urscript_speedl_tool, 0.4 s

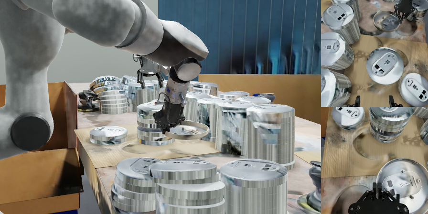R 16 278 1030, -16 81 56, 95 -2 30, 4. L -31 197 1379, 24 87 -44, -87 0 -49, 69. Camera 385, 0 20 98, 100 0 0

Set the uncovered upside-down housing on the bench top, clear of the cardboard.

speedl(in_tool([-0.179, 0.010, 0.025, -0.09, 0.00, 0.14]), a=5) # right
rq_move(255) # right
speedl(in_tool([0.000, 0.000, 0.000, 0.00, 0.00, 0.00]), a=5) # left
rq_move(2) # left
